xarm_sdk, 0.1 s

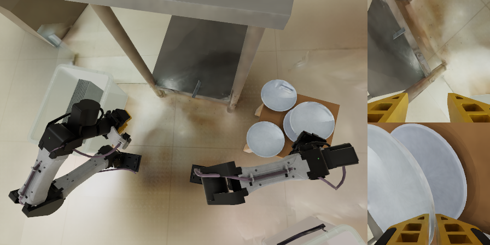R 195 -521 373, 55 -19 -81, -77 26 -58, 4. L 154 128 435, 43 -38 -82, -62 52 -58, 36. Camera 31 -214 1126, 21 17 -96, 17 -98 -14
right.set_servo_cartesian([195.4, -521.4, 373.2, -144.5, -0.1, -108.9])
right.set_gripper_position(35)
left.set_servo_cartesian([154.2, 127.7, 434.9, -144.7, -0.7, -130.5])
left.set_gripper_position(326)

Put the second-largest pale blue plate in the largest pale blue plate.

right.set_servo_cartesian([195.3, -521.2, 370.5, -144.1, 0.8, -109.3])
right.set_gripper_position(0)
left.set_servo_cartesian([154.0, 127.7, 434.6, -144.7, -0.8, -130.5])
left.set_gripper_position(325)
